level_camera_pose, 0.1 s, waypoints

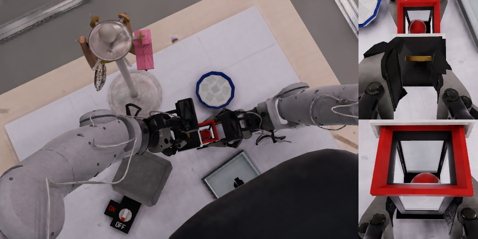R 73 1101 197, -90 37 -23, -25 0 97, 47. L 15 1002 183, 68 71 17, 23 1 -97, 23. Camera 1134, 0 98 21, 100 0 0
R518775299410537477475500597047 L504751296568571517523501403023

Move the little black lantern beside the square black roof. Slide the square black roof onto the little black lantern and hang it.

R518776299410538478476500597032 L506751296568571518524501403009
